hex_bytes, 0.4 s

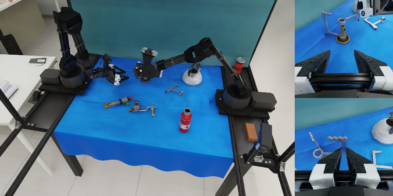R 37 668 932, 42 42 80, 88 2 -47, 9. L -136 708 923, 87 30 38, 40 0 -92, 55. Camera 792, -1 70 71, 100 1 0

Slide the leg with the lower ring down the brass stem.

7CA8058268117EE809FFF80080080080080080002A
